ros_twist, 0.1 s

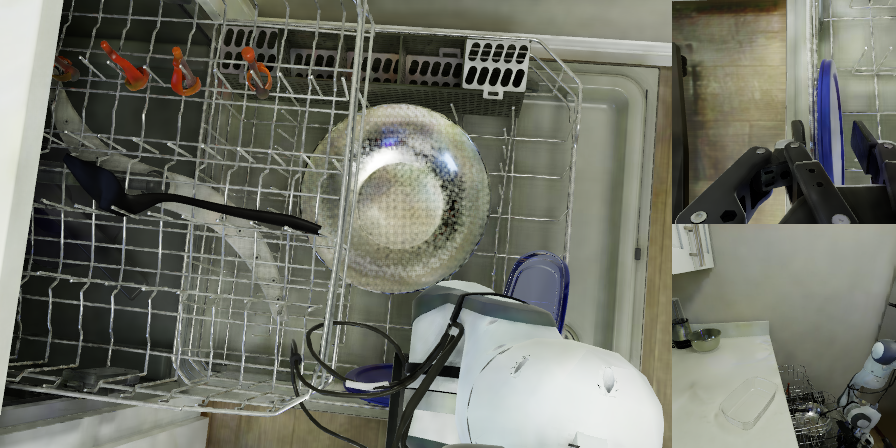R 356 58 -491, -3 50 -86, 99 -7 -7, 39. Camera 443 -8 697, 13 13 -98, 1 -99 -13

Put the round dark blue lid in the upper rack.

twist: {linear: {x: 0.002, y: 0.004, z: -0.007}, angular: {x: 0.00, y: 0.00, z: 0.00}}
gripper: {position: 0.040}
